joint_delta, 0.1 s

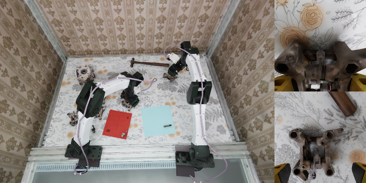R joints 5 151 151 -72 -14 -44, 561 -216 86, 26 26 -93, 77 -64 3, 77. L joints -36 122 92 -62 -1 2, 317 74 40, -3 3 -100, -61 -79 -1, 53. Camera -152 -30 946, 52 6 -85, 7 -100 -3

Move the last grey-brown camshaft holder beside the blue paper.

R513561528501507514501 L536500576419504505459
